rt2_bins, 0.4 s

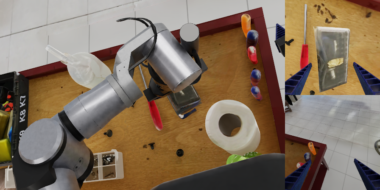R 439 -220 166, 81 12 -58, 15 -99 0, 103. L 428 102 54, 18 21 -96, 21 -96 -17, 98. Camera 131 -71 860, 34 30 -89, -24 -89 -39

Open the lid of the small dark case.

0 128 128 128 128 128 128 0 128 128 130 70 115 132 12
